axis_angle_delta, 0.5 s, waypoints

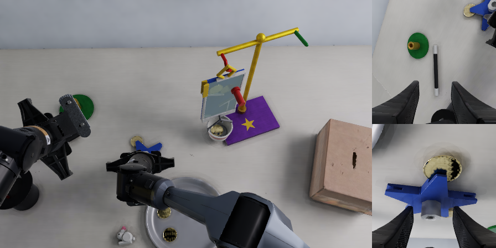R 336 124 33, 57 3 -82, -8 100 -1, 48. L 304 277 228, 50 8 -86, -74 -48 -48, 38. Camera 2 -2 862, 47 2 -88, 2 -100 -1

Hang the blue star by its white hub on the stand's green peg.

right position: 0.8 -0.1 -0.6; rotation: 0.60 -0.12 -0.79 1.3; gripper: 4.8
left position: 0.0 0.0 0.0; gripper: 3.9
